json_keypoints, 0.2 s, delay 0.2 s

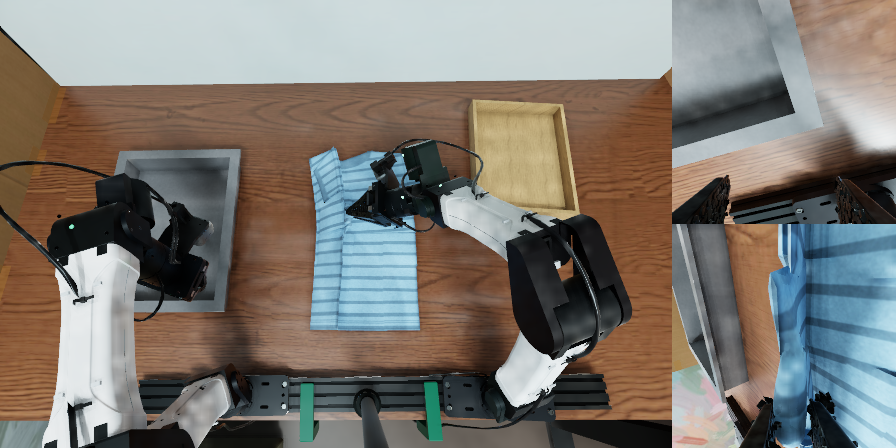R 353 20 88, 4 83 -56, 0 -56 -83, 11. L 193 308 174, -1 -1 -100, -32 -95 1, 44. Camera 64 35 799, 35 3 -94, 1 -100 -3
{"right": {"points": [348.0, -79.1, 154.9, 353.2, 29.0, 100.8, 353.1, 11.4, 74.7]}, "left": {"points": [193.3, 309.1, 294.1, 182.3, 277.2, 174.5, 202.8, 338.2, 173.7]}}

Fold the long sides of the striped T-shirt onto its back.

{"right": {"points": [349.0, -84.2, 135.1, 353.3, 22.2, 78.7, 353.6, 11.4, 61.9]}, "left": {"points": [193.2, 309.0, 294.1, 182.2, 276.9, 174.5, 202.9, 338.5, 173.7]}}
